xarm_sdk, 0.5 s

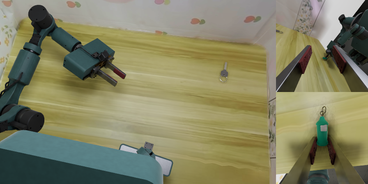R 193 -67 19, 1 0 -100, -12 -99 0, 18. L 409 59 172, -43 -90 -3, -77 35 53, 38. Camera 163 -54 859, 30 6 -95, 20 -98 0
right.set_servo_cartesian([193.5, -66.9, 18.6, -179.9, -0.3, -6.9])
right.set_gripper_position(177)
left.set_servo_cartesian([408.6, 59.4, 171.6, 93.3, -58.3, -28.4])
left.set_gripper_position(374)

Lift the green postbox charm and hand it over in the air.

right.set_servo_cartesian([243.6, -40.7, 65.0, -170.4, -10.8, 3.8])
right.set_gripper_position(0)
left.set_servo_cartesian([408.8, 67.8, 172.1, 92.8, -58.4, -27.8])
left.set_gripper_position(376)
